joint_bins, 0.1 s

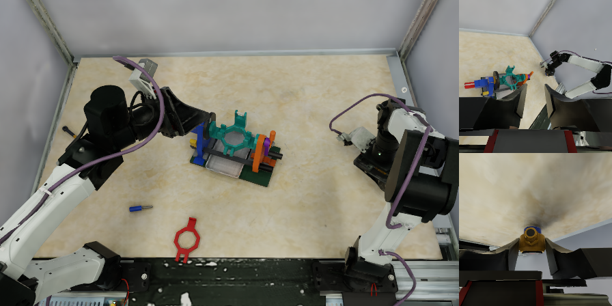R joints -15 101 64 -54 9 -60, 252 -431 38, -9 -12 -99, 71 -71 2, 56. L joints -28 62 56 -5 22 -34, 283 60 322, 63 -76 -16, -54 -58 61, 41. Camera -167 -35 953, 49 4 -87, 1 -100 -4

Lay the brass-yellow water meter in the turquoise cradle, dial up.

136 124 129 139 116 136 42 134 128 115 148 134 103 174
